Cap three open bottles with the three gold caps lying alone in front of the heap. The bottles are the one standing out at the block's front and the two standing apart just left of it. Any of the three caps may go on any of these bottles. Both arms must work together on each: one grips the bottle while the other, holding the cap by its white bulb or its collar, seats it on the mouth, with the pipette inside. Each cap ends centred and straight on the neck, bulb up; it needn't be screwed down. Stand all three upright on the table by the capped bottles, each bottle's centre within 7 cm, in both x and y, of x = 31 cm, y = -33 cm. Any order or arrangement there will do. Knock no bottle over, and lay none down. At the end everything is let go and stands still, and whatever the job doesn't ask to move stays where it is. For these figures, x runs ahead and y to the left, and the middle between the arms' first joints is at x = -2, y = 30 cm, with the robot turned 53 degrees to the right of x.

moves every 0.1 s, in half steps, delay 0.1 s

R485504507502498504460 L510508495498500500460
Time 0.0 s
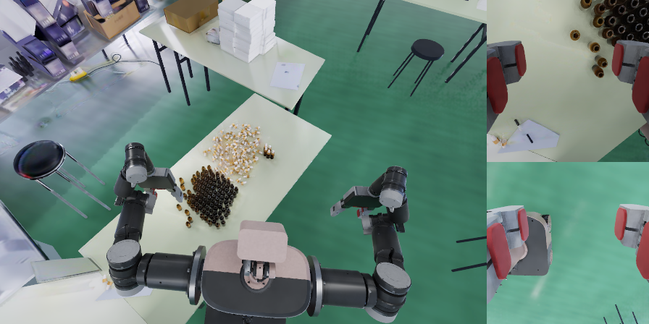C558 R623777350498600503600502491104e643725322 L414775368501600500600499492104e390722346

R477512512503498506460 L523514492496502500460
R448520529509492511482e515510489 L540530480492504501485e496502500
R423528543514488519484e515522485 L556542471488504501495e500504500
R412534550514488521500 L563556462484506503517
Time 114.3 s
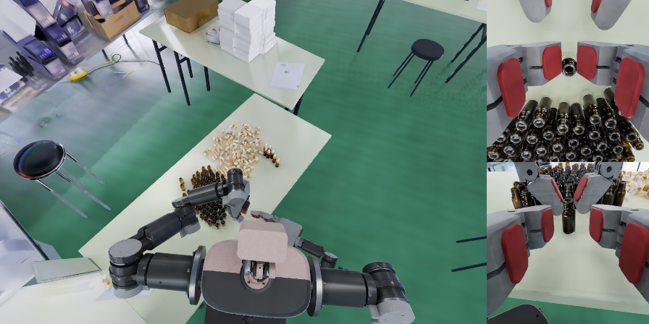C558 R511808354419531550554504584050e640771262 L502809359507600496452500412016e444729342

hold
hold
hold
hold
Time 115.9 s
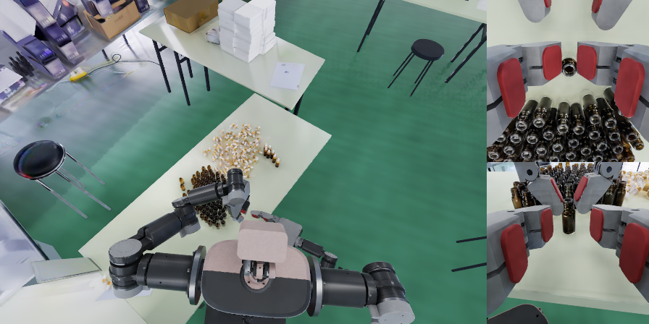C558 R511808354419531550554504584049e640771262 L502809359507600496452500412016e444729342

hold
hold
hold
hold
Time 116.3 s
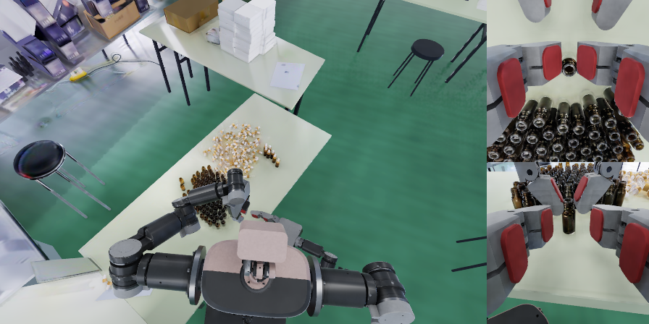C558 R511808354419531550554504584049e640771262 L502809359507600496452500412016e444729342

hold
hold
hold
hold
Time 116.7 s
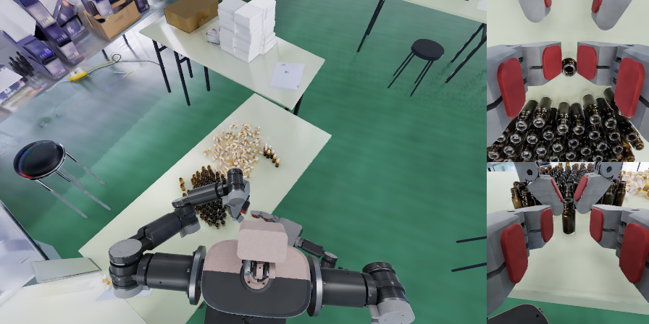C558 R511808354419531550554504584048e640771262 L502809359507600496452500412016e444729342

hold
hold
hold
hold
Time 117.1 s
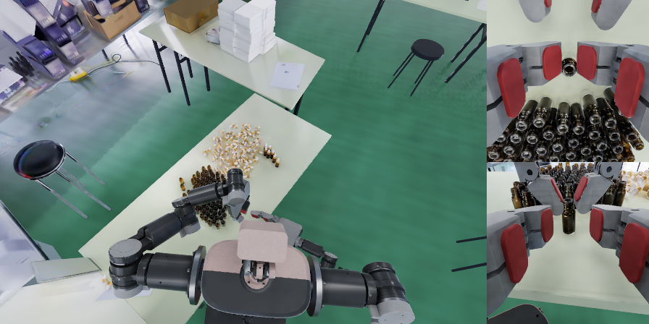C558 R511808354419531550554504584048e640771262 L502809359507600496452500412016e444729342

hold
hold
hold
hold
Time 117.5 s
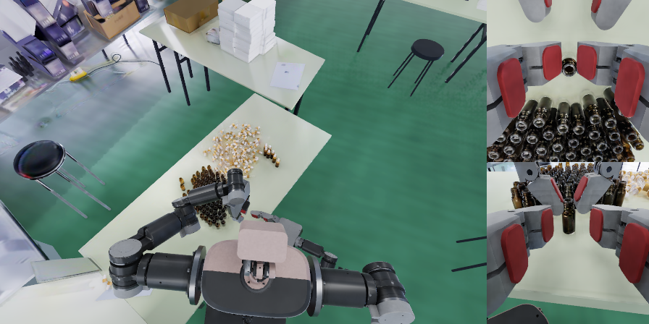C558 R511808354419531550554504584048e640771262 L502809359507600496452500412016e444729342

hold
hold
hold
hold
